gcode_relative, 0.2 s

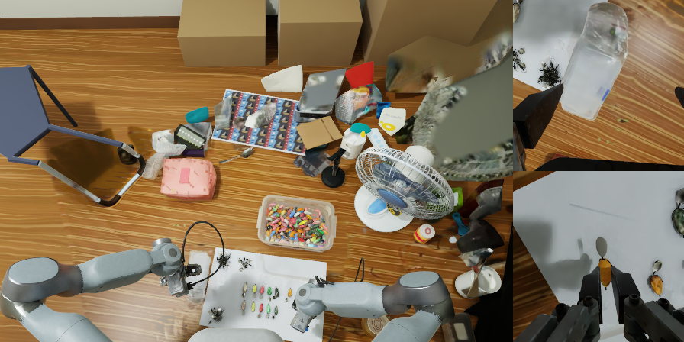R 239 -181 57, 0 0 -100, 45 89 0, 11. L 330 256 193, 0 0 -100, -34 94 0, 101. Camera 68 -41 1560, 46 3 -89, 1 -100 -2

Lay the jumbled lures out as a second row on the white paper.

T1 G91 G1 X2.4 Y30.7 Z-5.4 A0.0 B-0.2 C9.7 S5.6
T2 G91 G1 X0.0 Y0.0 Z0.0 A0.0 B0.0 C0.0 S101.0
